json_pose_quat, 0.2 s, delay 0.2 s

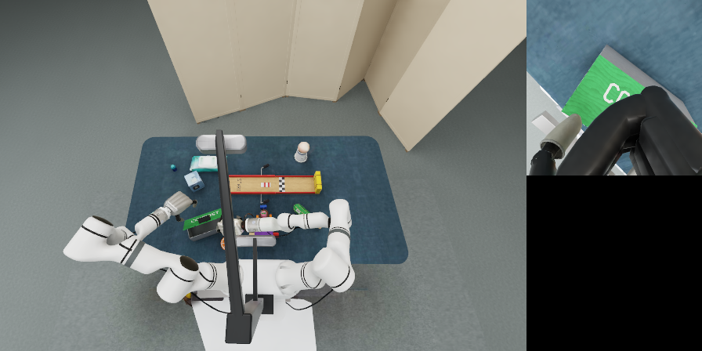R 255 149 134, 39 14 -91, -35 94 0, 84, tips -23 79 136, -30 155 144, -32 80 87, -42 81 67, -56 83 55. L 283 333 188, -18 -10 -98, 81 -57 -9, 68, tips -2 83 132, 11 146 146, 18 80 84, 35 78 77, 50 82 63. Camera -43 -29 1260, 43 1 -90, -2 -100 -2
{"right": {"position": [0.255, 0.149, 0.134], "rotation": [0.210, -0.176, 0.961, 0.037], "gripper": 0.084, "thumb": [-0.023, 0.079, 0.136], "index": [-0.030, 0.155, 0.144], "middle": [-0.032, 0.080, 0.087], "ring": [-0.042, 0.081, 0.067], "little": [-0.056, 0.083, 0.055]}, "left": {"position": [0.283, 0.333, 0.188], "rotation": [0.002, 0.881, 0.462, -0.100], "gripper": 0.068, "thumb": [-0.002, 0.083, 0.132], "index": [0.011, 0.146, 0.146], "middle": [0.018, 0.080, 0.084], "ring": [0.035, 0.078, 0.077], "little": [0.050, 0.082, 0.063]}}

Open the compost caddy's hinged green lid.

{"right": {"position": [0.296, 0.163, 0.151], "rotation": [0.211, -0.177, 0.961, 0.038], "gripper": 0.090, "index": [-0.030, 0.154, 0.145]}, "left": {"gripper": 0.075, "thumb": [-0.002, 0.084, 0.132], "index": [0.011, 0.145, 0.146]}}
